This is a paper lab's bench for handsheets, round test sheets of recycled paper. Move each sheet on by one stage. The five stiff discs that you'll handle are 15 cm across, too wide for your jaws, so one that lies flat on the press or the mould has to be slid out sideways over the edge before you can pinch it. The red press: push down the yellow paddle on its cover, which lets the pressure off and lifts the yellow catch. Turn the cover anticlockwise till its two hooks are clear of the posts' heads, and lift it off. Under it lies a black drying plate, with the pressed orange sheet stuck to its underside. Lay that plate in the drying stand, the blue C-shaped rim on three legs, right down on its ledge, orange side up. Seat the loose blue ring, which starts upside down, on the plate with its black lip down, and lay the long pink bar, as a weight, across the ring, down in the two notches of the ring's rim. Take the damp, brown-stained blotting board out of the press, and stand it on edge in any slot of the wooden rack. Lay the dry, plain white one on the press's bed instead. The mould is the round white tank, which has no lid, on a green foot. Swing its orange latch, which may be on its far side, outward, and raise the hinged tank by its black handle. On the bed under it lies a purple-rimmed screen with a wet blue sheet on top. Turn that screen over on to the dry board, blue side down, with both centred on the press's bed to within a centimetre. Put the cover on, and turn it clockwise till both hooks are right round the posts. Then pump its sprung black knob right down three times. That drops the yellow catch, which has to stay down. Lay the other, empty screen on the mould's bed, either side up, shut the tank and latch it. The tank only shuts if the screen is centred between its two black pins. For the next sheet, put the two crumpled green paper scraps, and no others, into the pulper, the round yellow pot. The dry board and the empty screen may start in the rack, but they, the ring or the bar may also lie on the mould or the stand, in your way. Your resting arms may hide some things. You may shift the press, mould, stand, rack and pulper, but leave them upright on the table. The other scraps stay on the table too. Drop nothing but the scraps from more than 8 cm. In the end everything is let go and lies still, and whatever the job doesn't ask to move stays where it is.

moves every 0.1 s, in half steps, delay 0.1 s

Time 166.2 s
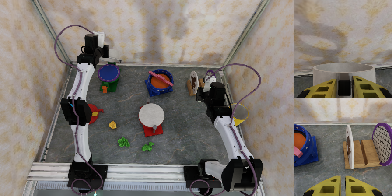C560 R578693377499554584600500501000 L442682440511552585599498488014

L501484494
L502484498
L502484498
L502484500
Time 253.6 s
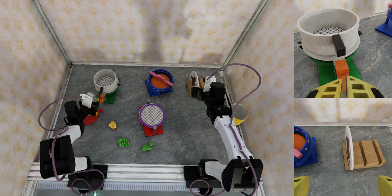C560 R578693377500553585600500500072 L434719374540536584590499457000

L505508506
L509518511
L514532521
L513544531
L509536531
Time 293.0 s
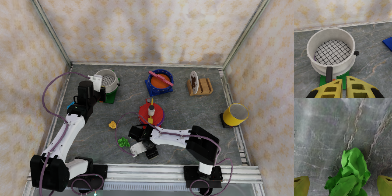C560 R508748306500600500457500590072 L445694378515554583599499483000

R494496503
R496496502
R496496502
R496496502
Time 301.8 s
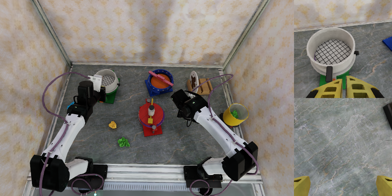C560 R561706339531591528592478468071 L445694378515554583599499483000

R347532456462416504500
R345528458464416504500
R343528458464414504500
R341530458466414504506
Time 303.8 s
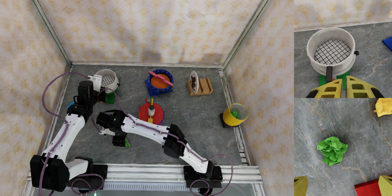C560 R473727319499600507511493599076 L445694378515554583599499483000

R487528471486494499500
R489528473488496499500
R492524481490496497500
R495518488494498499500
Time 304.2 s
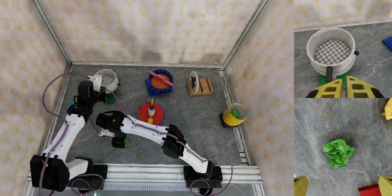C560 R471729316498600503509497600076 L445694378515554583599499483000

R500508496
R500496500
R500494502
R502494502
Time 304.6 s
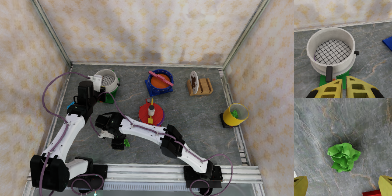C560 R471732315499600501508499600076 L445694378515554583599499483000

R502494502
R502494502
R502494502
R502492502
R500492502
R500492502
R500492502
R500492502
R500492502
R500492502
R500492502
R500492502
R502508504
R504522504
R504544504
R499556506
R491558509
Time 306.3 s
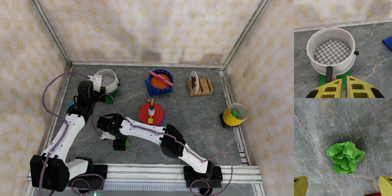C560 R473737314502600500508500600076 L445694378515554583599499483000

R487554509503500506500
R483542510503500508500
R485538508503500506500
R491530507
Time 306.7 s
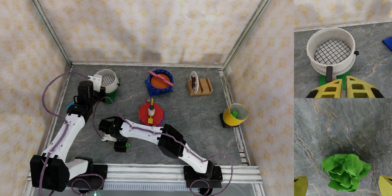C560 R472744314500600500508500600076 L445694378515554583599499483000

R494522505
R496518504
R498516504
R500516502
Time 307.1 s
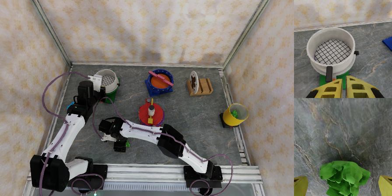C560 R471745315499600501508499600076 L445694378515554583599499483000

R500516502
R502516502
R504516502
R504516500
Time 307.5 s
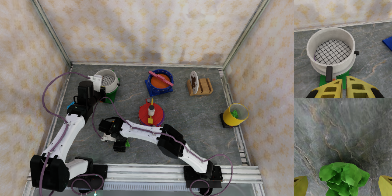C560 R471745315498600501508499600076 L445694378515554583599499483000

R504514500
R504512502
R504512500
R504512500
R504510500
R502508500
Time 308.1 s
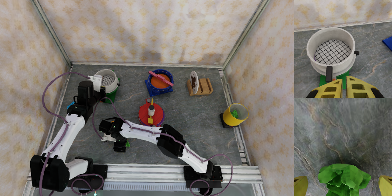C560 R471746315498600501508499600076 L445694378515554583599499483000

hold
hold
hold
hold
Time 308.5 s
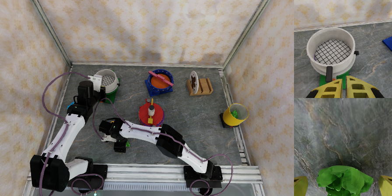C560 R471747315499600501508499600076 L445694378515554583599499483000

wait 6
R500498502500500500460
R500498502500500500460
R500474502500500500460
R500452500500500500460
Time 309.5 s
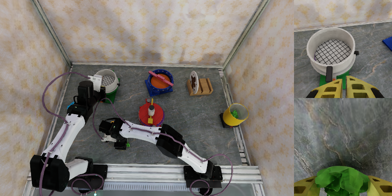C560 R471747315499600501508499600046 L445694378515554583599499483000

R519414506502510500460
R539388508504518498460
R584382513506540497490
R613366520512560501490
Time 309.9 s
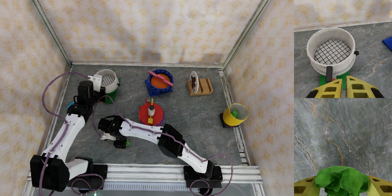C560 R473741315501600500511500599046 L445694378515554583599499483000

R638366528520576502490
R648384531522584502490
R650414533524588498490
R654434532524590496490
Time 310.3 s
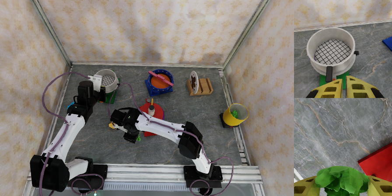C560 R491724320501600507543494590046 L445694378515554583599499483000

R654440532524592496490
R658438532526594497490
R660438532528594497490
R662440529530594497490
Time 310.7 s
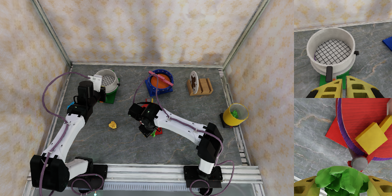C560 R513717326508599513577486562046 L445694378515554583599499483000

R663446525530592495490
R665450523529592493490
R667452523529592491490
R667454521529592491490
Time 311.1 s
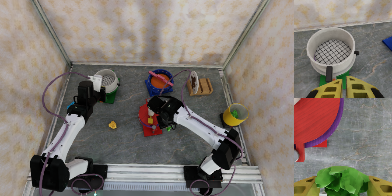C560 R536711333516597519596480520046 L445694378515554583599499483000

R667456519529590489490
R666458515529588487490
R666458515531586485490
R666460513531586485490
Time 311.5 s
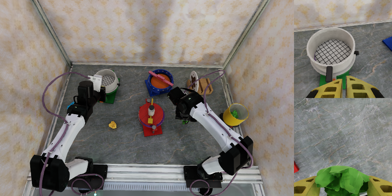C560 R560706339527594519594479472046 L445694378515554583599499483000

R664462511532586483490
R662462509532584481490
R658462514534584480490
R655460520538582478490
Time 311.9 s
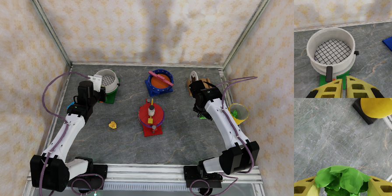C560 R586703343540591513570478432046 L445694378515554583599499483000

R654460532540582476490
R653464540540582474490
R653476542539582472490
R655482538541582470490
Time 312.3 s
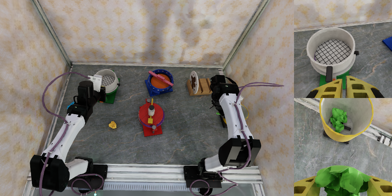C560 R610701346551586503533484407046 L445694378515554583599499483000

R634508534537572470490
R618530530533562470490
R575538524526542475490
R544538516520526480490
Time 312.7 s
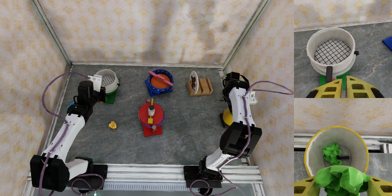C560 R630706350557582494498494400046 L445694378515554583599499483000

R521520508514514482490
R515502505510508485490
R514490503509506485490
R514488501507506487490
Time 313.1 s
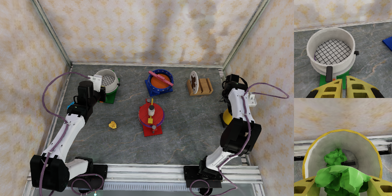C560 R632711352559580494492498400046 L445694378515554583599499483000

R512490495505506487490
R509490493503506488490
R507490493503506490490
R506488497503504492490
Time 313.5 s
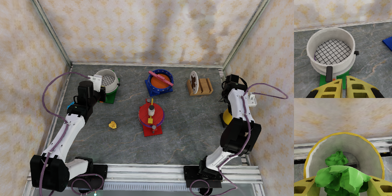C560 R633711352561579493490499400046 L445694378515554583599499483000

R502488500504502496490
R500492500
R498494498
R498494498
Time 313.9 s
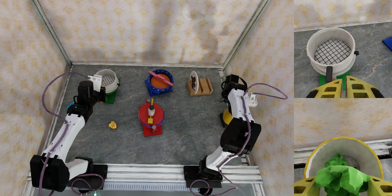C560 R634711352563577493489500401046 L445694378515554583599499483000

R498494498
R498494500
R498494500
hold
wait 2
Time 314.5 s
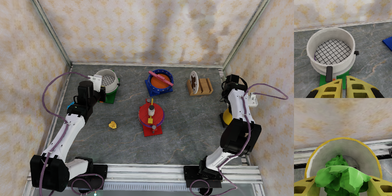C560 R634710351564577493489501401046 L445694378515554583599499483000

hold
R500500502500498500524 L500500500500500500540
R500500502500498500524 L500500500500500500540
R500500502500498500521 L500500500500500500540
L500500500500500500521
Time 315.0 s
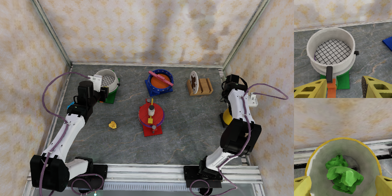C560 R634710351564577494489501401069 L445694378515554583599499483042

R494480503500496502500 L500500500500500500513
R490456505500494502500
R464446522505468508500
R438444539507442513500
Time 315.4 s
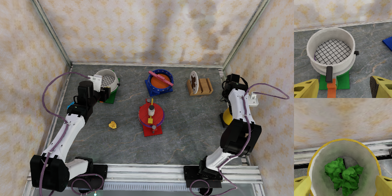C560 R634708352564577495490502401069 L445694378515554583599499483059

R414458547508418515500
R409476556508408515500
R412494563507402509494
R413496573511400505494
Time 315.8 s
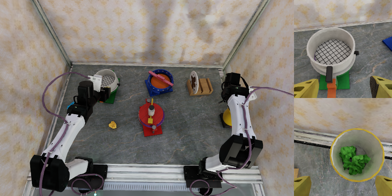C560 R623699356558579520524508403068 L445694378515554583599499483059

R412490580516398496494
R410480584523398490500
R410474586528398483500
R410468586532400477500
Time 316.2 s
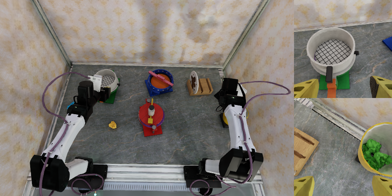C560 R611699362544577547564510424061 L445694378515554583599499483059

R412462585535402470500
R410458586539402466500
R420454579539414468500
R427452572539424472500
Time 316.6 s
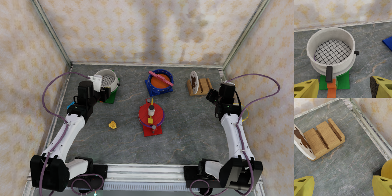C560 R601698368527567569591506458061 L445694378515554583599499483059

R445454556532446481500
R460460542525462489500
R469464533519476494500
R475470527516482498500
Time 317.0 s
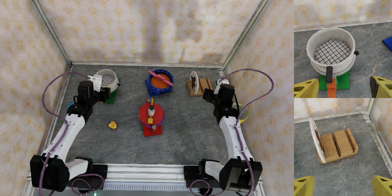C560 R596696373518558579598499479061 L445694378515554583599499483059

R476474523514484501500
R478476520514486503500
R482480518512488503500
R487486513508492501500
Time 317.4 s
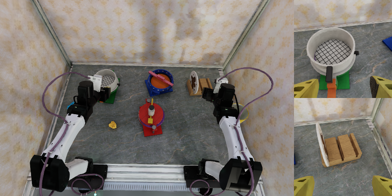C560 R594694375514555582599499484061 L445694378515554583599499483059

R493494507
R496500502
hold
R502504500
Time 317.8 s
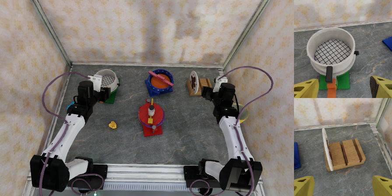C560 R592692376511552585599500487061 L445694378515554583599499483059

R502504500
R502504500
R502506498
R502504500
R502504498
R502504500
R502504500
R502504500
R502504500
R502504500
R502504500
R502504500
R500504500
R480504498498496500500
R460504498498490500500
R425506498498480500500
R405506494498474500500
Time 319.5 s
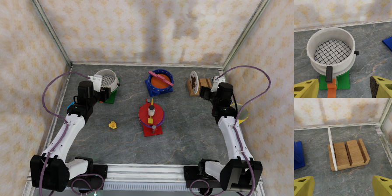C560 R588692377507552585600500491061 L445694378515554583599499483059

R391506491498470500500
R388504489498468500500
R410502489500474500500
R429502491500480500500
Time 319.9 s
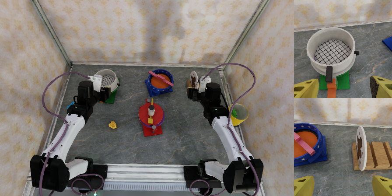C560 R569693376491553585600500510061 L445694378515554583599499483059

R463502494500490500500
R484502498
hold
hold
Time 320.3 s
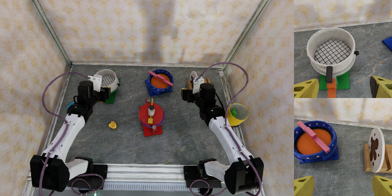C560 R562693375486553584599500517061 L445694378515554583599499483059

hold
hold
hold
hold
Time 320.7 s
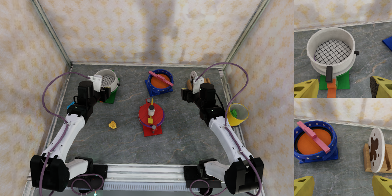C560 R562693375486553584599500517061 L445694378515554583599499483059

hold
hold
hold
hold
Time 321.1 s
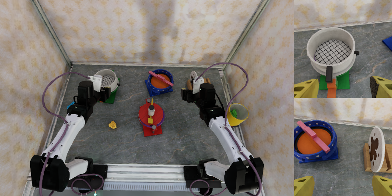C560 R562693375486553584599500517061 L445694378515554583599499483059

hold
hold
hold
hold
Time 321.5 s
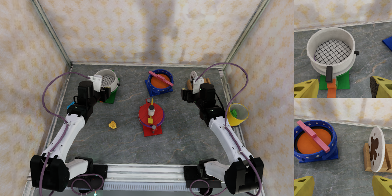C560 R562693375486553584599500517061 L445694378515554583599499483059

done
